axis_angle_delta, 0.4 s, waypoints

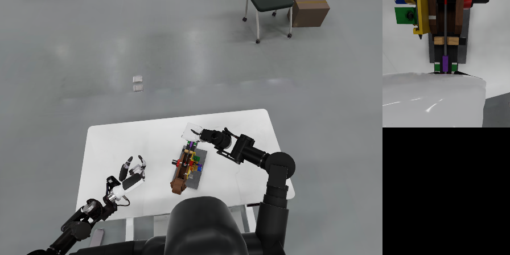R 484 -16 261, -1 -3 -100, 33 94 -4, 22, tips -57 135 183, -65 175 195, -55 135 143, -77 133 138, -98 136 136. L 348 214 416, 82 -6 58, 21 -89 -40, 22, tips 25 136 191, 30 177 202, 30 137 150, 52 135 148, 72 138 148. Camera 2 -7 1229, 50 -1 -87, -6 -100 -2

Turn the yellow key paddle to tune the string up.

right position: -0.6 -2.4 2.0; rotation: -0.94 -0.28 -0.20 0.3; gripper: 2.8; thumb: 0.0 0.0 0.0; index: 0.0 0.0 0.0
left position: 0.0 0.0 0.0; rotation: -0.20 0.28 -0.94 0.3; gripper: 2.6; thumb: 0.0 0.0 0.0; index: 0.0 -0.1 0.0
